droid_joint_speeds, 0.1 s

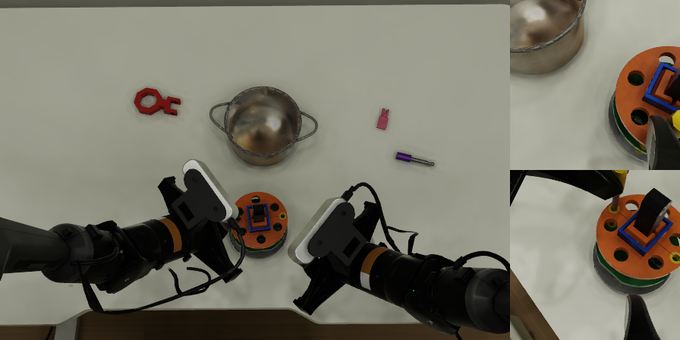R joints 47 92 -17 -11 -26 4, 195 -69 140, 41 58 -71, 81 -58 -1, 42. L joints -45 104 -27 4 -28 3, 236 43 112, 44 -56 -70, -79 -61 -1, 11. Camera 6 -3 885, 37 1 -93, 3 -100 0

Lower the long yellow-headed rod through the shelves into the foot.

[0.00, 0.00, 0.00, 0.00, 0.00, 0.00, 0.59, 0.02, 0.14, 0.01, 0.01, -0.15, 0.01, 0.95]
